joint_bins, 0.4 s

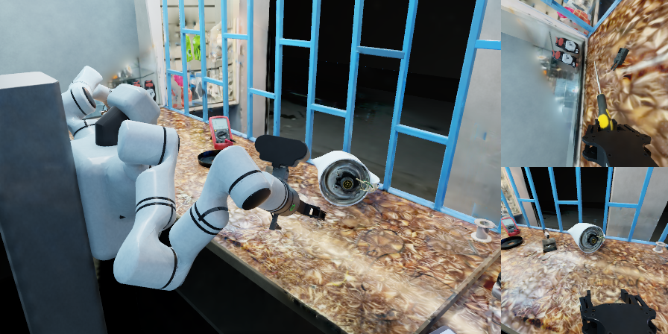R joints -26 81 -20 -103 -72 -101 143, 243 -422 141, 77 29 -57, 36 -93 0, 62. L joints -34 -49 157 37 132 32 162, 343 862 71, 26 86 -43, 10 -47 -88, 28. Camera -335 -907 559, 60 70 -39, 76 -66 0

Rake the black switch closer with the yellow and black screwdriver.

128 128 128 128 128 128 128 255 132 115 132 127 150 123 107 0
